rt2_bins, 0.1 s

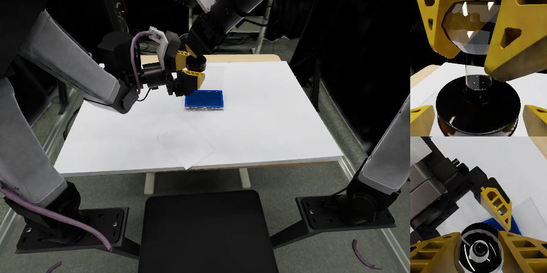R 342 37 231, 27 60 -75, 91 -42 -1, 31. L 341 34 171, 28 -96 -1, -96 -28 2, 74. Camera -100 48 462, 59 -7 -80, -7 -100 3

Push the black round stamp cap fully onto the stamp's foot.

0 128 128 128 128 128 128 255 128 128 128 128 128 128 56
